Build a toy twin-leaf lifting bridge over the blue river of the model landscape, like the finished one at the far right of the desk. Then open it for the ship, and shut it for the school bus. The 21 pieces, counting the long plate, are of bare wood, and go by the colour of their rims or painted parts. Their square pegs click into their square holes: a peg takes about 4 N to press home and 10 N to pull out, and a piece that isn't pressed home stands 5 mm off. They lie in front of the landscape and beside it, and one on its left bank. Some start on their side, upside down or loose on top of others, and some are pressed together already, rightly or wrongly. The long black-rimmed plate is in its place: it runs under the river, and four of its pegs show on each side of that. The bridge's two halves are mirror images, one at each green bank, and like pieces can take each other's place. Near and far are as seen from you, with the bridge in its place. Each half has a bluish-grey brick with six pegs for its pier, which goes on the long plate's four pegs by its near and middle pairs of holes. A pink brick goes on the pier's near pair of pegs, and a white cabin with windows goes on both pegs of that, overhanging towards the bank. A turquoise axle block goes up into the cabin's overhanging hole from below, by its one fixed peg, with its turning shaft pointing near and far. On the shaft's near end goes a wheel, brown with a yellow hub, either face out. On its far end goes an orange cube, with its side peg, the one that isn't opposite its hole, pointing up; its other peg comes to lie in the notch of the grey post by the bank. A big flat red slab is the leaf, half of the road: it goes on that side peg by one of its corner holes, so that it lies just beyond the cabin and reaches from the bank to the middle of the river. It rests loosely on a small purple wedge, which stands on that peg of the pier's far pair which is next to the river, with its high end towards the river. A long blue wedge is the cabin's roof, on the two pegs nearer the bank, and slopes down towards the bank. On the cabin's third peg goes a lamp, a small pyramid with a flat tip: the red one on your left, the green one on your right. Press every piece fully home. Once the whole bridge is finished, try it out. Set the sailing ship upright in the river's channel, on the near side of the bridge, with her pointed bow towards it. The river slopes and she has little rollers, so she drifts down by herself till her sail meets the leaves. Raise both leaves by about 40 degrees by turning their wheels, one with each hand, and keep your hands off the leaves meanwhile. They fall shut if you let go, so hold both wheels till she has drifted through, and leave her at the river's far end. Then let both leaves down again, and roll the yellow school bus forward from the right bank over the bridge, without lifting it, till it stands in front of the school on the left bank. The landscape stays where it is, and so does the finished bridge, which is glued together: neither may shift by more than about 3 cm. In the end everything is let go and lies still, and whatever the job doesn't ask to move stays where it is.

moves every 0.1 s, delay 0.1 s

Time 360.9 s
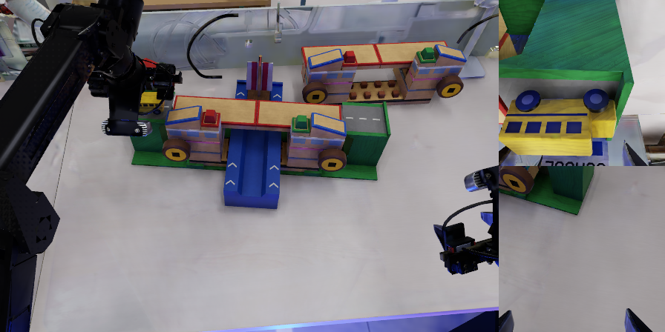C556 R577635320480570568596500528069 L453645390504590543400502505070

L501503499
L500503500
hold
hold
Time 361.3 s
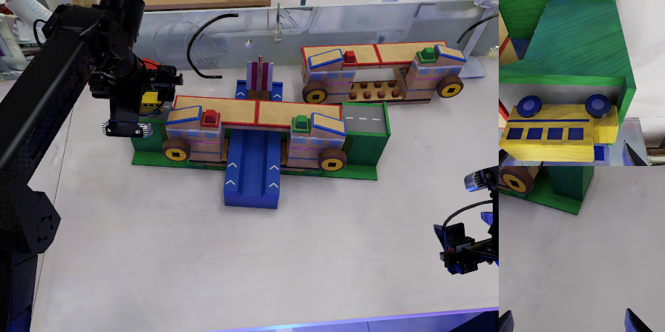C556 R577635320480570568596500528069 L453646390504591542400502506070

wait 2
L498490495499496497500
L496480490499493495500
L492476480498484488500
L488474474497476483500
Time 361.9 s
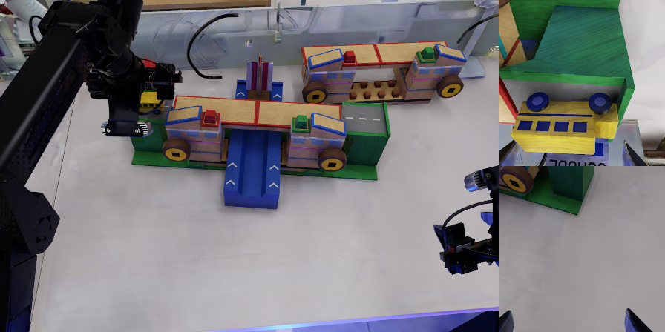C556 R577635320480570568596500528069 L453643386506591540400506501070

L485476473497470479500
L486482472497468477500
L487484471497467476500
L487484472497466476500
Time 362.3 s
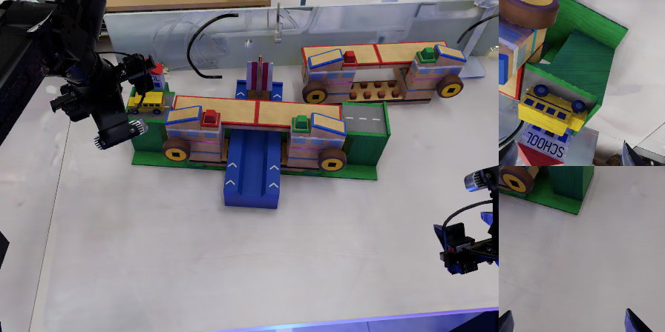C556 R577635320480570568596500528069 L447636374514591540411529465070

L487486472497466476500
L487488471497466476500
L487489472497467475500
L487489472497467475500
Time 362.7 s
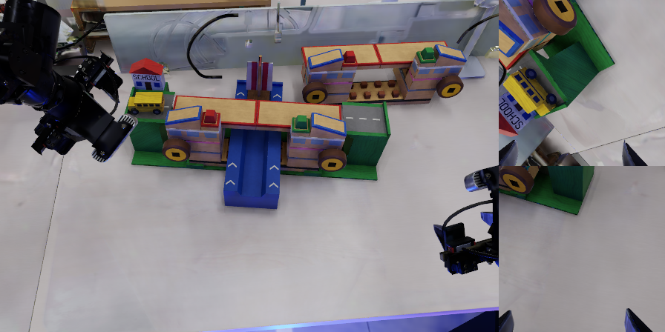C556 R577635320480570568596500528069 L441632362521588544445547431070

L487492472497466475500
L487493472496466475500
L487494472496466475500
L487496472496467475500
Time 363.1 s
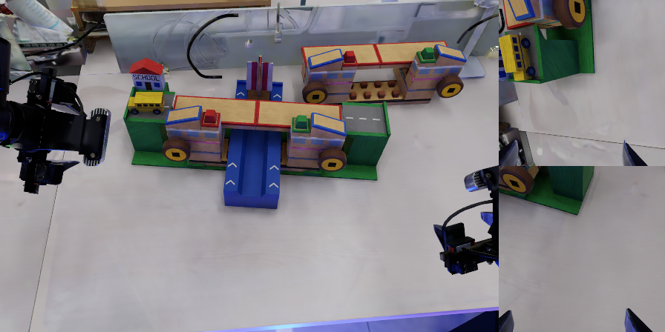C556 R577635320480570568596500528069 L436629349526583550494553416070

L487498472497467475500
L486499472497466475500
L486500472496466475500
L486501472496467475500
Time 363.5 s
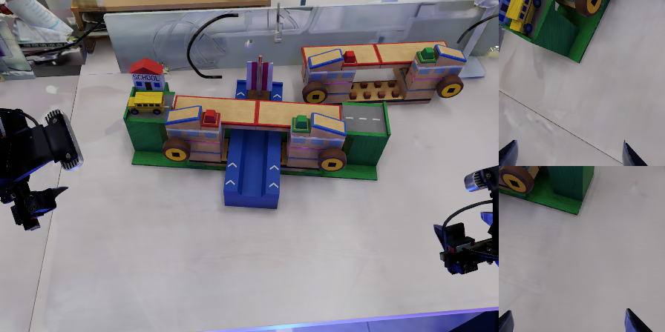C556 R577635320480570568596500528069 L430629336526577558545544422070

L486504472496467475500
L486505472497467476500
L486507474497469477500
L487508476497471478500
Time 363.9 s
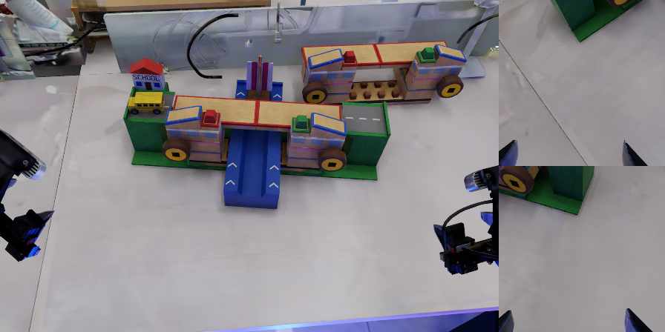C556 R577635320480570568596500528069 L424632322520572566586519453070

L490509481497477482500
L493508485498482485500
L496505493499490491500
L499501499500496496500
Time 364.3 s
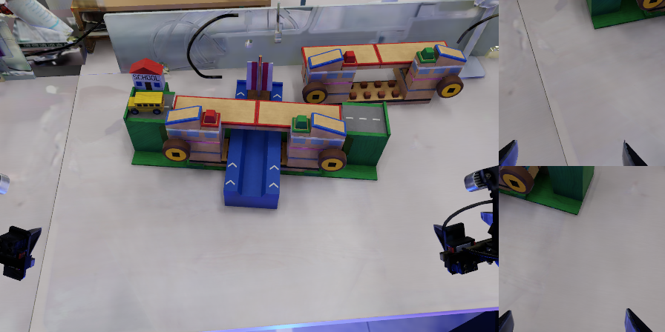C556 R577635320480570568596500528069 L421635316516571569597502475070

L501500501
hold
hold
hold
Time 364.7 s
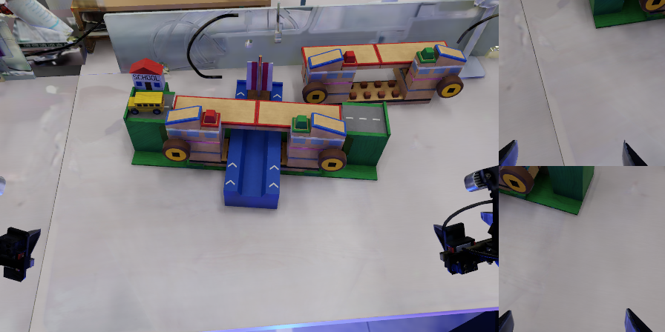C556 R577635320480570568596500528069 L421635316516571569597501476070

hold
hold
hold
hold
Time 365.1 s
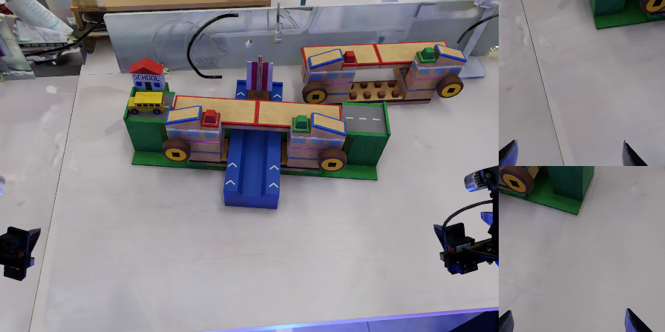C556 R577635320480570568596500528069 L421635316516570569597501477070

hold
hold
hold
hold
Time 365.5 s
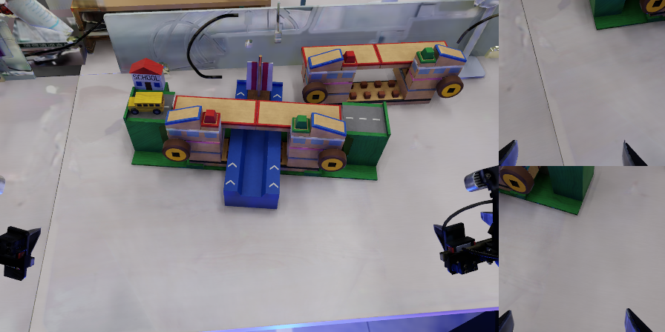C556 R577635320480570568596500528069 L421635316516570569597501477070

hold
hold
hold
hold
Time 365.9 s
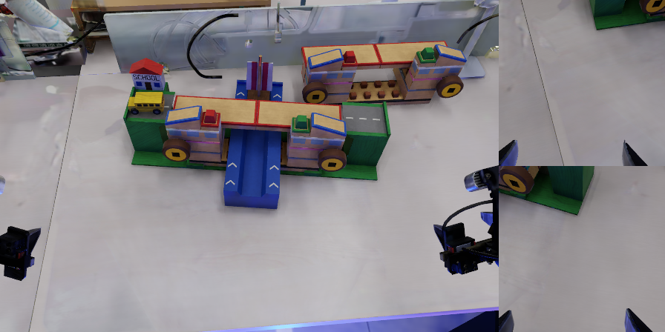C556 R577635320480570568596500528069 L421635316516570569597501477070

hold
hold
hold
hold
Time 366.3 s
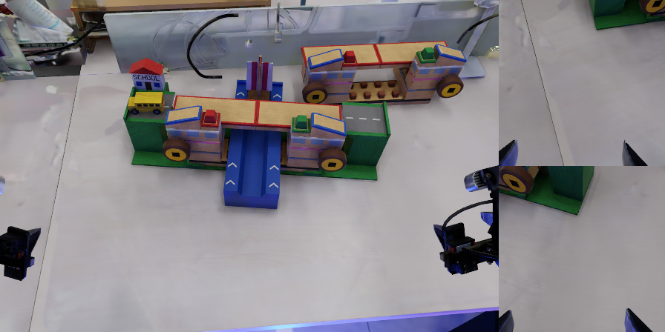C556 R577635320480570568596500528069 L421635316516570569597501477070

done
